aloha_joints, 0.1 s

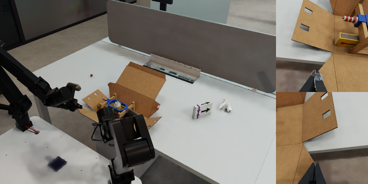R joints 56 57 18 -18 39 53, 209 -183 60, 75 1 -66, -9 -99 -12, 3. L joints -61 69 21 -10 -41 -54, 216 149 59, 77 -4 -64, 5 -99 12, 3. Camera -411 -663 833, 67 48 -57, 58 -81 0
[-1.061, 1.198, 0.362, -0.168, -0.717, -0.951, 0.03, 0.979, 0.997, 0.319, -0.309, 0.683, 0.920, 0.03]

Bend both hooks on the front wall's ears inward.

[-1.080, 1.257, 0.411, -0.235, -0.742, -0.827, 0.00, 1.006, 1.067, 0.371, -0.373, 0.710, 0.801, 0.00]
